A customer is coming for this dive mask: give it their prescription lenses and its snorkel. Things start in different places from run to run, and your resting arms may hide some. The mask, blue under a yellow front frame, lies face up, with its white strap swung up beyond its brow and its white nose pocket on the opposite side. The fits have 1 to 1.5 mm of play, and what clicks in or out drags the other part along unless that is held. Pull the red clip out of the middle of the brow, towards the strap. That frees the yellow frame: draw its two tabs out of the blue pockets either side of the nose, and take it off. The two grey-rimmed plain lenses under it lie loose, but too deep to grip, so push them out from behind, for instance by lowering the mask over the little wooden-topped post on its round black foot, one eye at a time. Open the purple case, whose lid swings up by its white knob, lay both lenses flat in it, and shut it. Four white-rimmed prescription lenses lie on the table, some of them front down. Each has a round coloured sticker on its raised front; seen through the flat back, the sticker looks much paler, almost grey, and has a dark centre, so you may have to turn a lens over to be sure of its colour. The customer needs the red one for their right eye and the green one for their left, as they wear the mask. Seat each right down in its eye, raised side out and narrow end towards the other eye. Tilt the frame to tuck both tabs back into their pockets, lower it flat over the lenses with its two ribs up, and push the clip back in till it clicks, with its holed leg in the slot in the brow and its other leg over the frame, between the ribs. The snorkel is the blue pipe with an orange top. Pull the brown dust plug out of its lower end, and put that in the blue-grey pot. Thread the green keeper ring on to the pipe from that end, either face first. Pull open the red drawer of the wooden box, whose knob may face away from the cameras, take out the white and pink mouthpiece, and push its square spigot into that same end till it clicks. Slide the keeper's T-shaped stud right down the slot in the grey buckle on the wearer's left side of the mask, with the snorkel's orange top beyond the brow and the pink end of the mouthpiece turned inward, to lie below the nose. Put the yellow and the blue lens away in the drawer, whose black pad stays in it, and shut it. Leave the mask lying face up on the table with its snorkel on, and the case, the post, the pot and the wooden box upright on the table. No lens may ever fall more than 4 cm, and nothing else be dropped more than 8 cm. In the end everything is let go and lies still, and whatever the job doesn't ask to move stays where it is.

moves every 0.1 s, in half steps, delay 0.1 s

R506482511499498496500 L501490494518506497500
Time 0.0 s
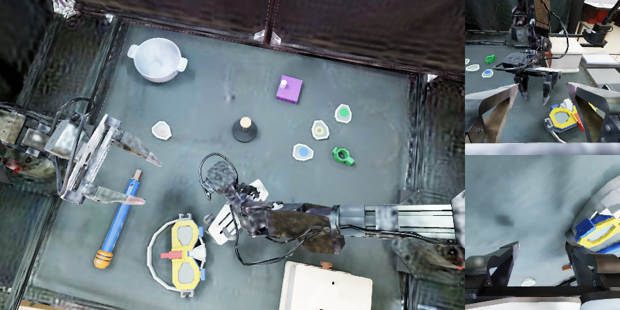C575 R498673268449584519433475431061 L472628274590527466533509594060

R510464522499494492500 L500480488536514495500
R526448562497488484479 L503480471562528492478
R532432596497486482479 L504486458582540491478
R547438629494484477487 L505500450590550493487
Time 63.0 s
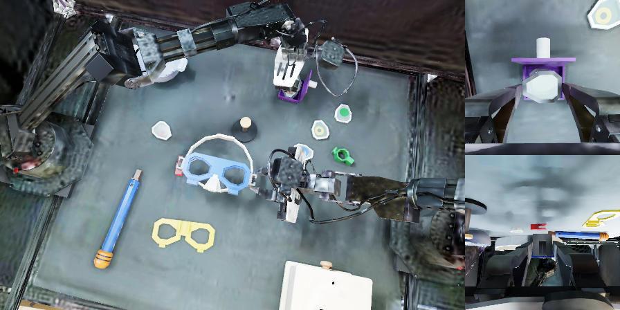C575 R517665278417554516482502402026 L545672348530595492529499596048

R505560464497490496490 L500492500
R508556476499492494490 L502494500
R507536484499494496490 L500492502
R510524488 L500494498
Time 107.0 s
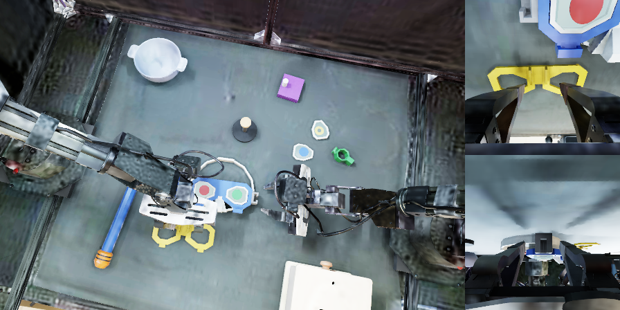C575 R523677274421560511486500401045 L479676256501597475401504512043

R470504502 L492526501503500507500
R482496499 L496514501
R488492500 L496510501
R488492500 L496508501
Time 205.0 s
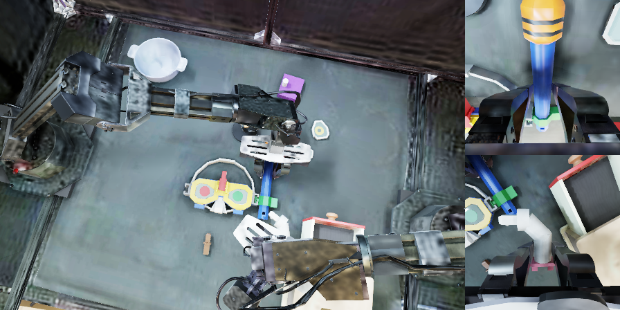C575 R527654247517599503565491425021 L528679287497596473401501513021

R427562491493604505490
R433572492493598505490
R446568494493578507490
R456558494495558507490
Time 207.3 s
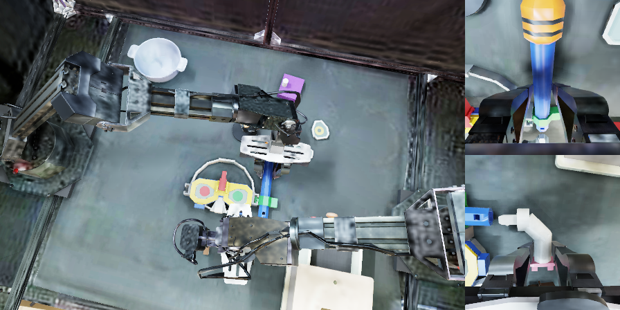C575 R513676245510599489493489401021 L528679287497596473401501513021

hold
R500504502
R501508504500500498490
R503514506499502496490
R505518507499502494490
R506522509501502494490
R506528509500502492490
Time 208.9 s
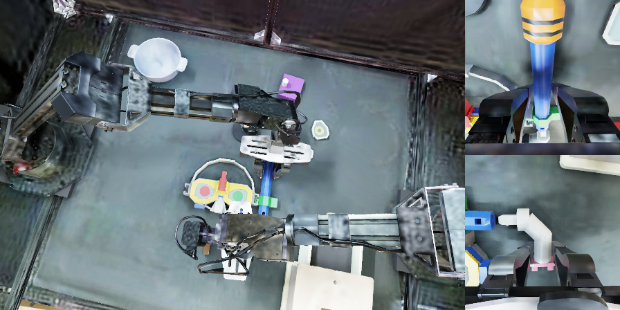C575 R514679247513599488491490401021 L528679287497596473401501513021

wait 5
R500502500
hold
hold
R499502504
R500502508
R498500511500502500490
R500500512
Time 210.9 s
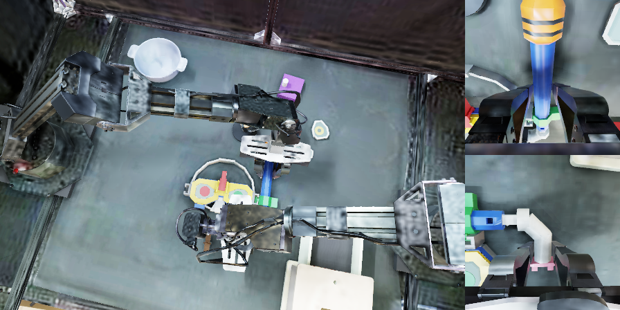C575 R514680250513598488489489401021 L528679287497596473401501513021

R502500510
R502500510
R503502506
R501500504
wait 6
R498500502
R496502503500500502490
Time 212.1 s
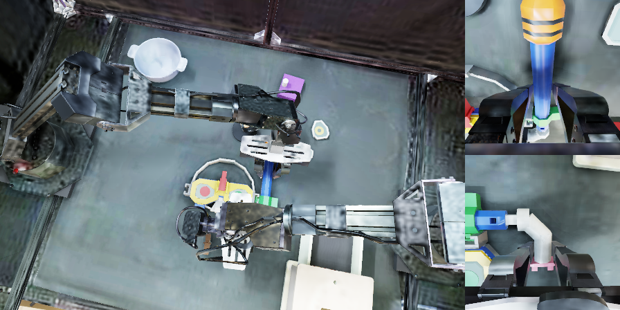C575 R514680252514598489489490401021 L528679287498596473401501513021

R496500501
R497500493
R496500489
R495500487
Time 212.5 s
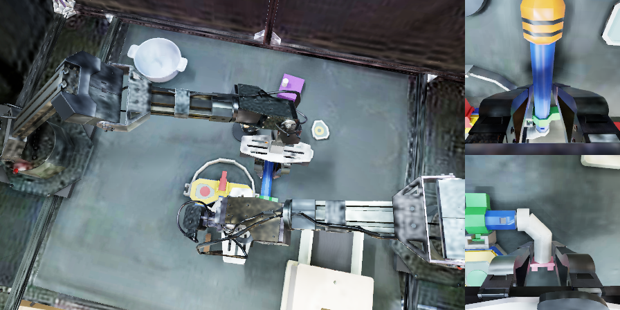C575 R514680254514598489488491401021 L528679287498596473401501513021

R495498485
R497500484
R497500484
R497500484
R498500488
R498500488
R498500488
R498500488
R499500494500498502490
R500498500
R501498506500496502490 L499500494
R502498510 L499500492
R503498516500494502490 L498500490
R504496520 L497500486
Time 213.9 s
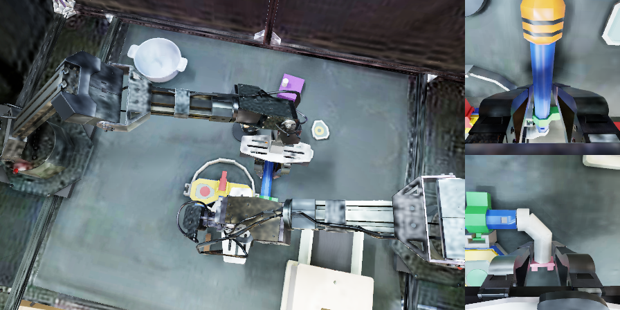C575 R514680254513598489490490401021 L528679287497596473401501513021

R504496520 L495500487
R503496518 L497500486
R501496518 L497500486
R501498518 L497500486
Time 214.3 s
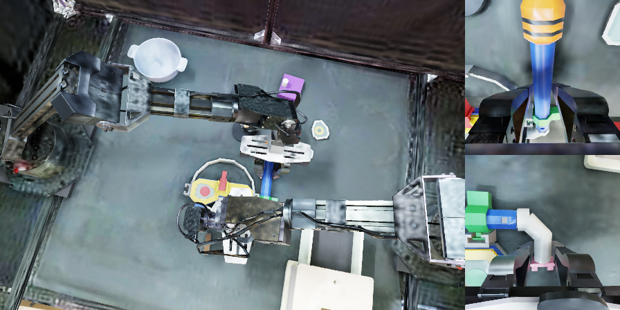C575 R515680254514598489492490401021 L528679287498596473401501513021

R500496510 L498500490
R499496504502504502490 L499500494
R500496498 L498500498
R499496492 L498500502
R499496492
R499496494
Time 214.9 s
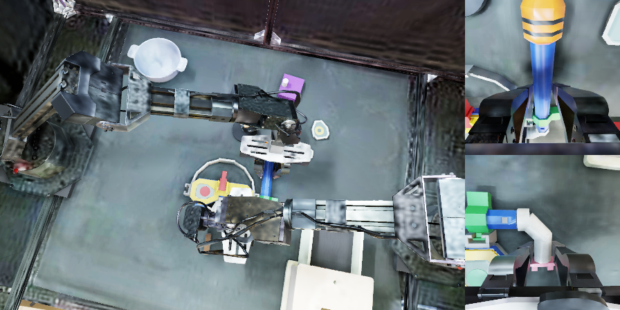C575 R514680254513599489490491401021 L528679287498596473401501513021

R499496494
R499496494
R499496494
R499496494
R499496494
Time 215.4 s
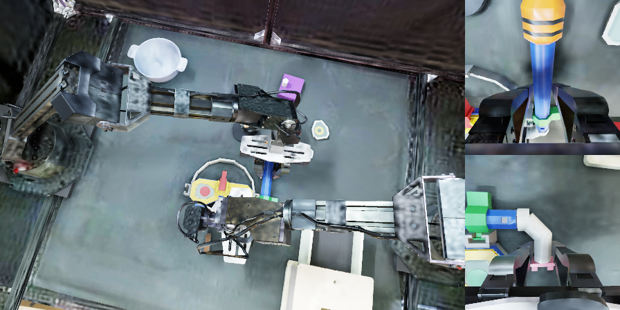C575 R514680254513599490490491401021 L528679287498596473401501513021

R499496494
R501496496
R501496496
R499496496
R501496496
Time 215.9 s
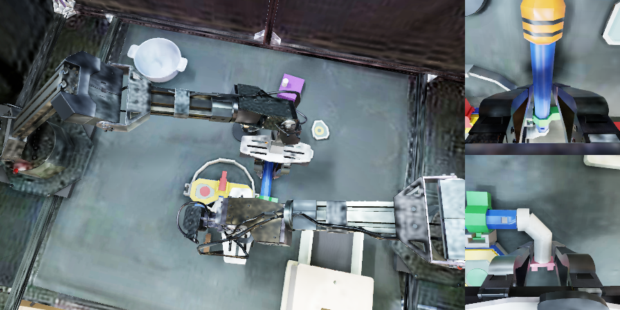C575 R514680254513599490490491401021 L528679287497596473401501513021

R501496496
R501496496
R499498496
R502498498
hold
L501500504
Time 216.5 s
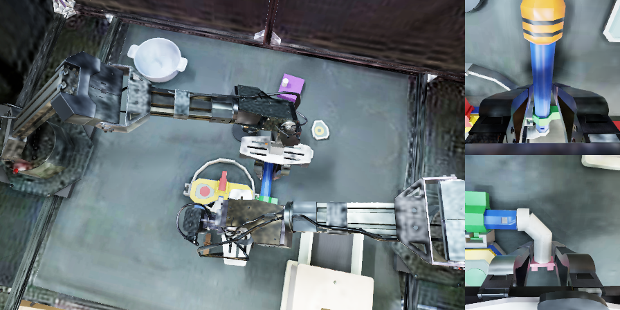C575 R514680253513599490490491401021 L527679286497596473401501513021

L501500504
R501500504500502500514 L501500504500500500520
R501500504500502500508 L501500504502500500520
R500500502500502500507 L501498506502500500517
R501506506 L503492504
R501478508 L504466501
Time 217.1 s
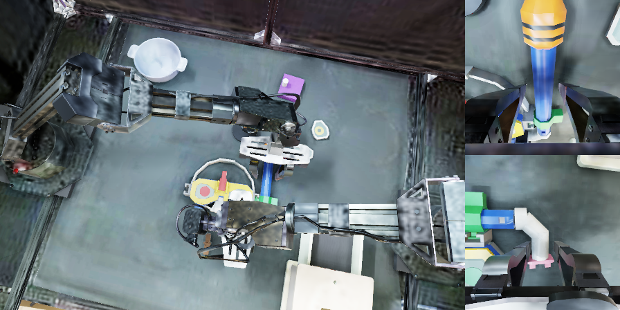C575 R514679253512599489490491401030 L527680287496596474401500514040

R501448506 L504442501
R505426507 L502420502
R507416507 L500408502
R537418513503502506500 L467418506503498493500
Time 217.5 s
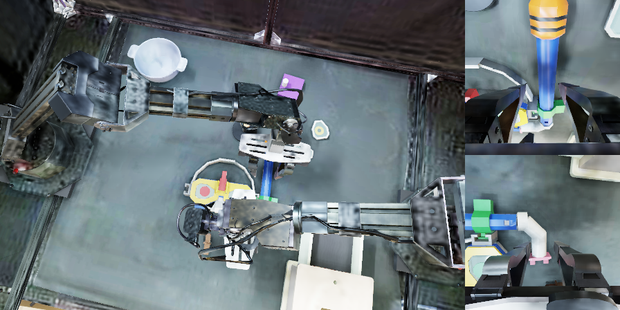C575 R516671252514598489490491401030 L526674287494596474401498514040

R564420516506504509500 L433432513506498491500
R591426519508506509500 L395450516511498492500
R603434525508506509500 L373464518513498491500
R601448540509506506520 L375474506513500493500
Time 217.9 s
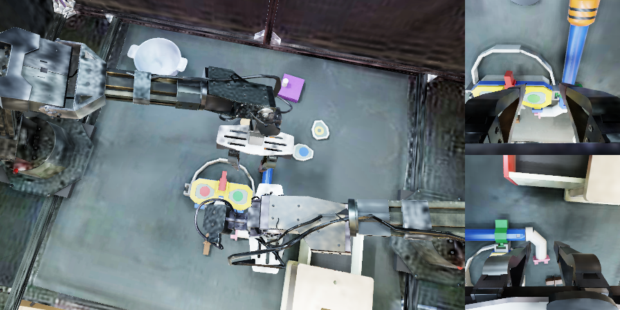C575 R530654254508599492489493401030 L510664289498598479401500513040

R597458551509506506520 L383480494513500493500
R586480575509508506512 L404490465511502494500
R575496594510508508500 L420496444511502494500
R558520613512508508500 L444504419511502496500
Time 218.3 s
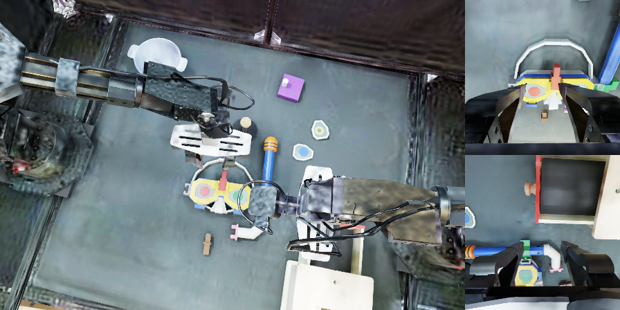C575 R546648264501600497486498401049 L492661286502599485401503512040

R546532624512508508500 L457508404512502498500
R527548623509506504500 L476512386511502496500
R515556619504506501500 L487514376511502496500
R499568612 L493518369511502496500
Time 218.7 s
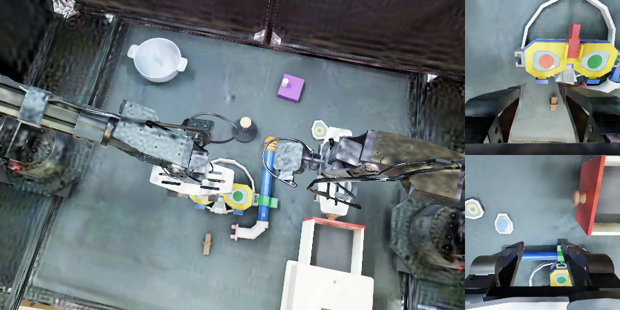C575 R551651282495600503483502401049 L488662270504600491401505511040

R490576606 L499518368511504496500
R483574595 L510522390509502496500
R480570585 L513528410508502499500
R485566560 L522534447
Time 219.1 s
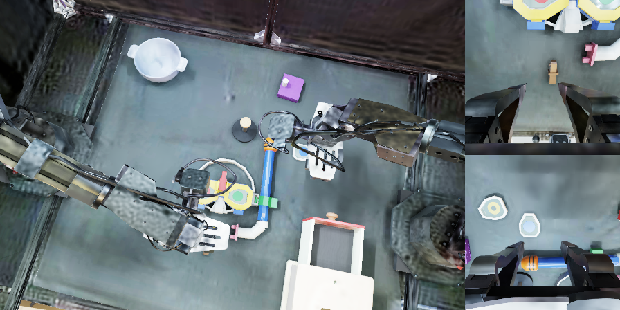C575 R550663299496600503482502402049 L488666247505600497401506513040

R489564539 L527540468
R492560522 L532542484
R497558515 L532542488
R502544510 L521528492
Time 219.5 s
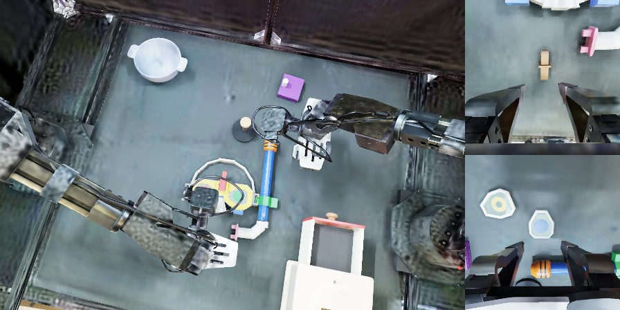C575 R547671303495600503482502402049 L492673243505600498401505513040

R507532507 L514512497
R507522505 L508502500
R509522504 L506502501
R507514503 L506502501
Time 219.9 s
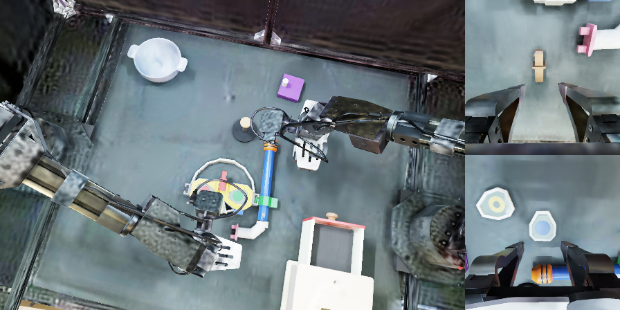C575 R548674304496600503482502402049 L492674242505600498401505513040

R503508504 L506502501
L504502501
hold
hold
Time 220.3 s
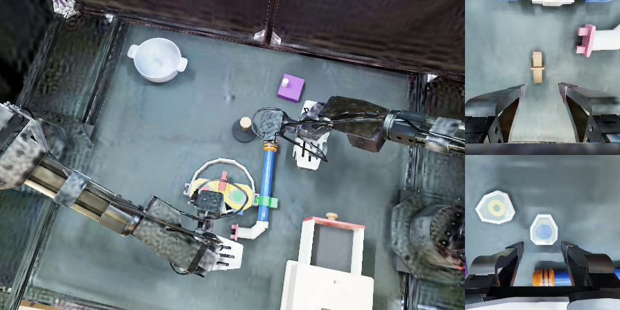C575 R548675304496600502482502402049 L493674242505600498401505513040

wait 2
R502510498500498498500 L498512502
R505522495497500494500 L494524503503500504500
R509528496497500493500 L489534506503500507500
R509532494497500493500 L485538509506500509500
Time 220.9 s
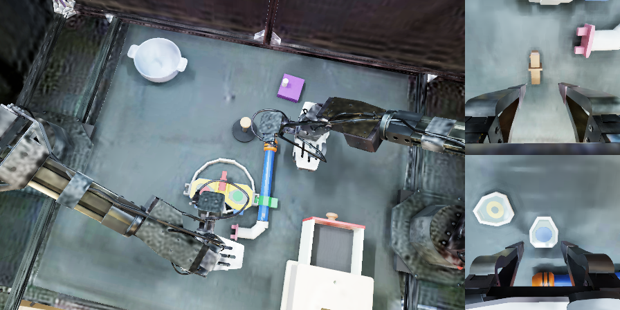C575 R549678304499600501482501402049 L493677242504600499401505513040

R507522495 L489524506503500507500
R503510495 L493514503
R502502498 L494504503
R501502496 L496502503
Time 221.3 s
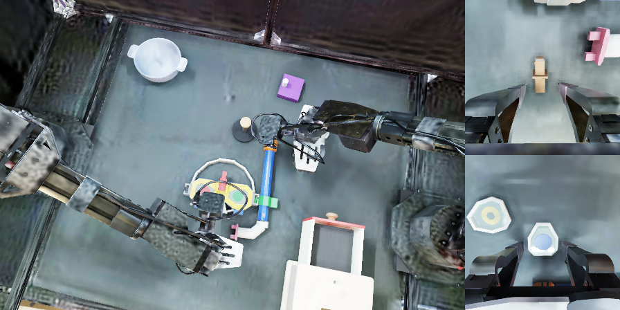C575 R550680303500600500482500402049 L492680243502600500401502513040

R501502496 L496502501
R501502496 L496500501
hold
hold
hold
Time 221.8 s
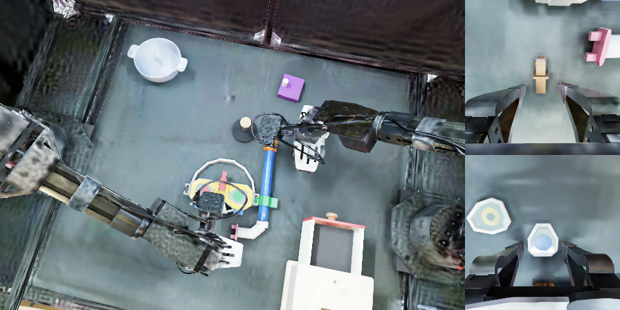C575 R550680303501600500482500402049 L492680243501600500401501513040

R500500498500500500460 L498500500500500500460
R500500498500498500460 L498502500500500500460
R500500498500498500464 L498502500500500500474
R500498500500500500467 L498502500500500500490
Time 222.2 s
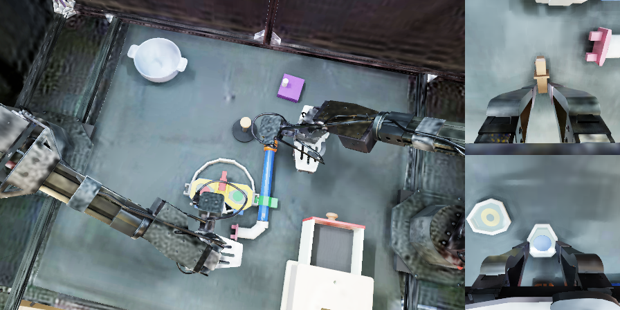C575 R550680303501600500482500402034 L492680243501600500401501513011

R500500498500498500467 L498502500500500500490
R500500500500500500467 L498502502500500500490
hold
hold
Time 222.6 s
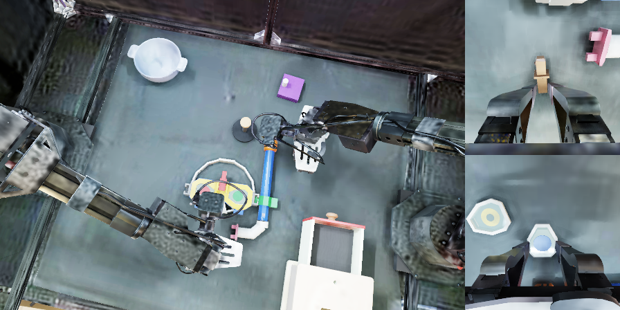C575 R550680303501600500482500402034 L492680243502600500401501513011

hold
hold
R500476500 L498478502
R500456500 L500454500
R500416488 L497418515
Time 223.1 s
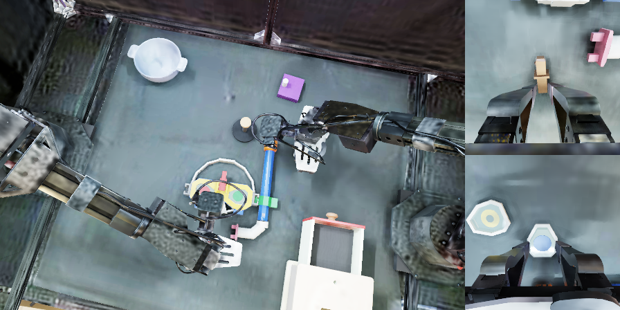C575 R551679302503600499482499402034 L491679244500600501401499513011

R494386479 L499390525
R491372445 L489390571
R493370418 L478404608
R495384389 L466428641
